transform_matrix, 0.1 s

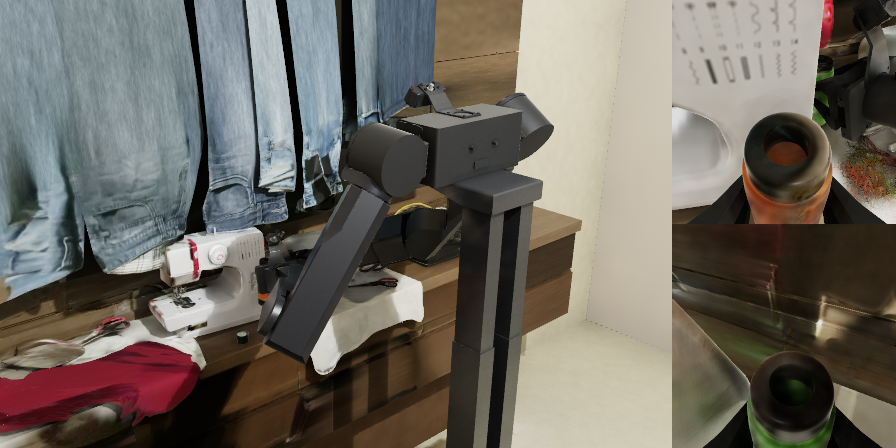R 596 98 74, 84 42 -34, 45 -89 1, 39. L 430 192 144, 91 -24 -35, -26 -97 0, 39. Camera -986 1161 906, 72 -61 -34, -64 -76 0
right matrix: 0.299 0.450 0.841 0.596 0.158 -0.893 0.422 0.098 0.941 0.007 -0.338 0.074; gripper: 0.039
left matrix: 0.334 -0.261 0.906 0.430 -0.093 -0.965 -0.244 0.192 0.938 -0.003 -0.347 0.144; gripper: 0.039

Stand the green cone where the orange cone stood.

right matrix: 0.300 0.449 0.842 0.596 0.158 -0.894 0.420 0.098 0.941 0.007 -0.339 0.074; gripper: 0.027
left matrix: 0.334 -0.262 0.906 0.430 -0.093 -0.965 -0.244 0.192 0.938 -0.003 -0.346 0.144; gripper: 0.027
